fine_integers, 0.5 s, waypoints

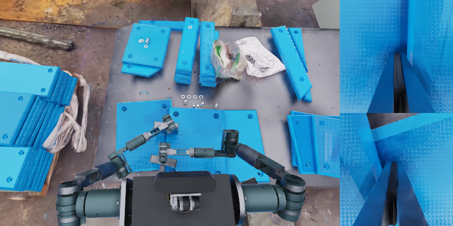R 206 71 68, 9 2 -100, 23 97 4, 0. L 394 52 58, -4 3 -100, -11 -99 -2, 0. Camera 27 42 1396, 36 -2 -93, -3 -100 1
20556,7063,6807,3588,30334,413,0,39359,5173,5773,-31103,1714,638,0

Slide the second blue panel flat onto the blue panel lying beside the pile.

19996,5079,6807,2041,30359,12,0,38784,2690,5773,-31121,1907,661,0
